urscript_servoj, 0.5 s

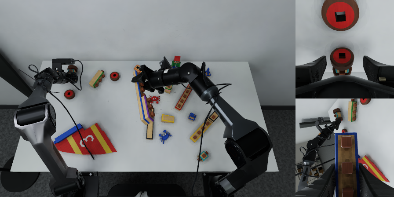R joints 29 104 -91 48 52 26, 358 47 260, 18 80 -58, -22 -54 -81, 31. L joints 18 121 -85 -20 29 30, 502 425 50, 50 4 -86, -5 100 2, 73. Camera -4 14 884, 42 -1 -91, 1 -100 1
servoj([0.5046, 1.8104, -1.5950, 0.8460, 0.9101, 0.4562]) # right
rq_move(175) # right
servoj([0.3134, 2.1072, -1.4792, -0.3569, 0.5034, 0.5289]) # left
rq_move(69) # left

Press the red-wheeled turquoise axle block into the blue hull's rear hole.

rq_move(214) # right
servoj([0.3019, 2.1670, -1.5047, -0.3760, 0.4607, 0.5440]) # left
rq_move(68) # left
